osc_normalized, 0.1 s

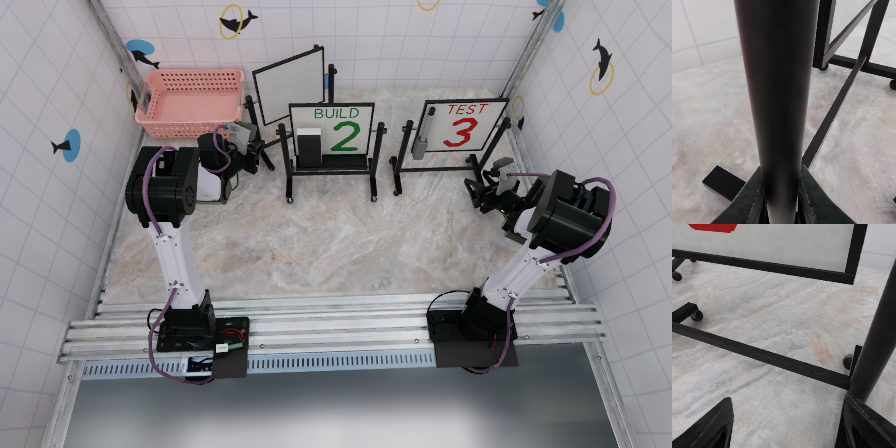R 364 -376 78, 87 41 -28, 42 -91 -2, 59. L 506 204 73, 82 -50 -28, -52 -86 0, 16. Camera -200 29 881, 48 -3 -88, -4 -100 2

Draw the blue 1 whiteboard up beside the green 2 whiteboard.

[0.000, 0.000, 0.000, 0.000, 0.000, 0.000, -0.26, -0.094, 0.024, 0.000, 0.000, -0.001, 0.099, 1.00]
